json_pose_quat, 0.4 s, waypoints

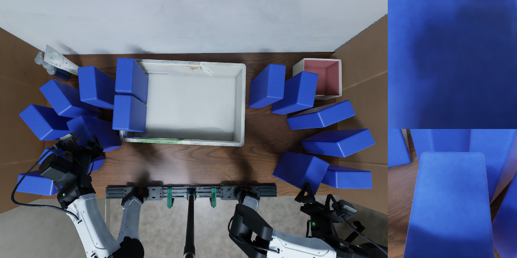R 83 -481 265, 76 -38 -53, -45 -89 -2, 93. L 277 435 203, 65 30 -70, 43 -90 1, 68. Camera 289 -12 867, 6 0 -100, -1 -100 0
{"right": {"position": [0.083, -0.481, 0.265], "rotation": [0.106, 0.850, -0.208, 0.472], "gripper": 0.093}, "left": {"position": [0.277, 0.435, 0.203], "rotation": [0.083, -0.899, -0.204, -0.378], "gripper": 0.068}}

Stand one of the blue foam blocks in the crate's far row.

{"left": {"position": [0.277, 0.399, 0.371], "rotation": [0.145, -0.871, -0.169, -0.438], "gripper": 0.055}}
